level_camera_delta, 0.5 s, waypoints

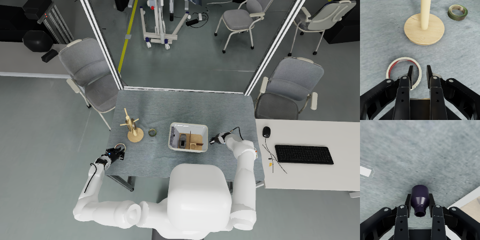R 283 1263 529, -17 93 33, -89 0 -46, 34. L -380 1226 430, 27 69 67, 93 0 -37, 26. Camera 1291, 2 88 48, 100 -2 0

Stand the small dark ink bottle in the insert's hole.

R499463499500500501492 L500500500
